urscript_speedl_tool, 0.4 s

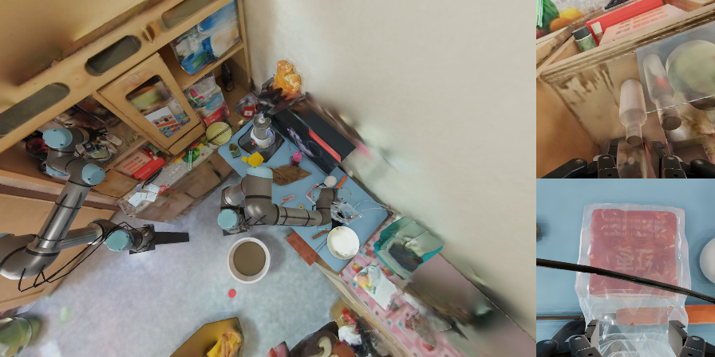R 396 1339 210, 3 100 3, 66 -4 75, 70. L -866 967 509, -21 84 51, -92 0 -38, 36. Camera 1425, 0 96 26, 100 0 0

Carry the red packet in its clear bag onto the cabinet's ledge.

speedl(in_tool([0.001, -0.001, 0.008, 0.00, 0.00, 0.00]), a=5) # right
rq_move(51) # right
speedl(in_tool([0.000, 0.001, 0.010, 0.00, 0.00, 0.00]), a=5) # left
rq_move(150) # left
